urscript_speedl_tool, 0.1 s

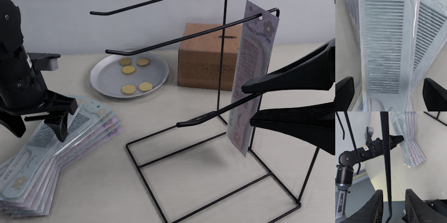R 76 166 182, -78 46 42, 27 86 -44, 23. L -242 378 350, -1 100 0, 99 1 -15, 75. Camera 450, -3 69 72, 100 4 0

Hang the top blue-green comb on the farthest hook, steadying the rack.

speedl(in_tool([0.003, -0.003, 0.010, 0.00, 0.00, 0.00]), a=5) # right
rq_move(198) # right
speedl(in_tool([-0.007, 0.000, 0.023, -0.03, -0.11, 0.02]), a=5) # left
rq_move(66) # left
